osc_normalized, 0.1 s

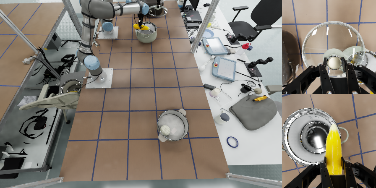R 427 189 195, 0 0 -100, -23 -97 0, 42. L 628 448 274, 0 -1 -100, 1 -100 1, 46. Camera 419 -1111 1005, 0 48 -88, 100 -1 -1

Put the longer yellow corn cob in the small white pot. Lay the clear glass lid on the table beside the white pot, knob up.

[0.019, 0.022, -0.004, 0.000, 0.000, 0.000, 0.95, 0.013, 0.019, -0.029, 0.000, 0.000, 0.000, 0.86]
